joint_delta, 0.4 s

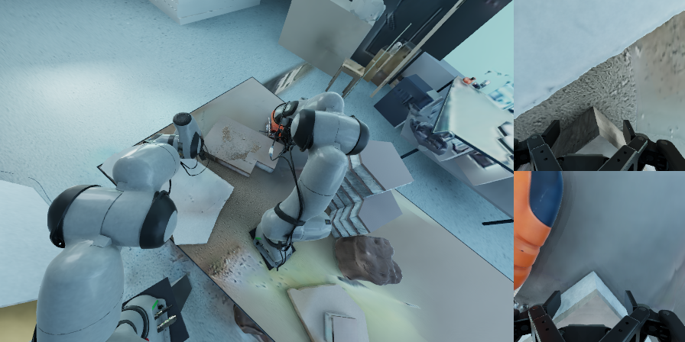R joints -29 28 -12 -115 10 130 42, 415 -656 36, -15 15 -98, -99 -1 15, 90. L joints -39 48 0 -88 -12 148 -115, 583 -190 27, 11 -22 -97, 99 -8 13, 89. Camera 65 -2 919, 26 -42 -87, -50 -83 25

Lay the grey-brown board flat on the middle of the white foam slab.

R507505509486514531501500 L490526498526497510494501
